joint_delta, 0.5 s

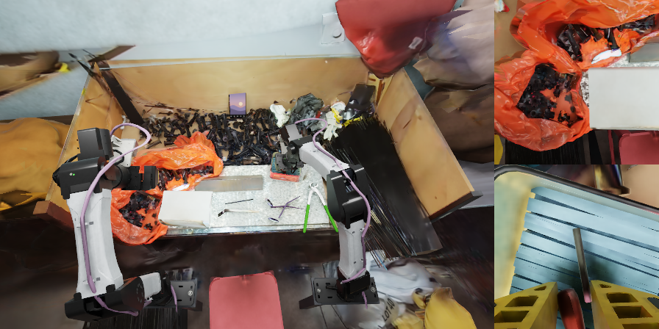R joints 19 126 97 -44 -3 10, 457 -129 33, 25 15 -96, 17 -98 -11, 19. L joints 12 76 98 -84 5 12, 269 338 310, 46 1 -89, -1 -100 -2, 94. Camera -88 29 972, 51 -1 -86, -2 -100 0

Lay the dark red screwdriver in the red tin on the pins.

R499500500501499500515
